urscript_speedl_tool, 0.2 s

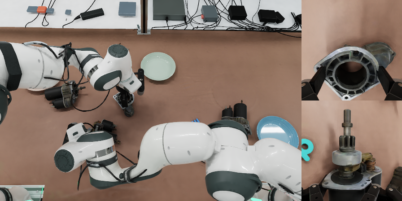R -212 923 289, 7 86 50, 28 -50 82, 69. L -99 902 478, 0 100 -1, 4 -1 -100, 88. Camera 951, 3 89 46, 100 -3 0

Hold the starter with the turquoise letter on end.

speedl(in_tool([-0.001, -0.004, -0.011, 0.00, 0.00, 0.00]), a=5) # right
rq_move(171) # right
speedl(in_tool([0.000, 0.000, 0.000, 0.00, 0.00, 0.00]), a=5) # left
rq_move(1) # left
